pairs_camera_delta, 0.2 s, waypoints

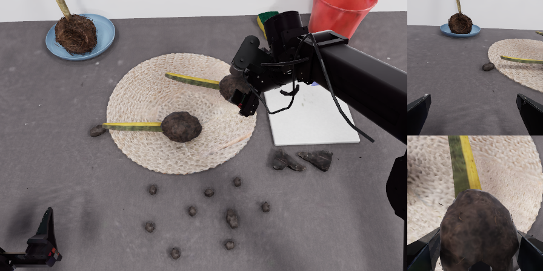R 81 -106 683, -46 11 88, 44 -84 33, 66. L -303 133 495, 2 -69 72, 100 -2 -5, 92. Camera 602, 0 -54 -84

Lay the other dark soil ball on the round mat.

R: position x=-19 y=+14 z=+3 rotation rx=-1.7 ry=-5.8 rz=-5.6 grip=-14 | L: position x=+0 y=+0 z=+0
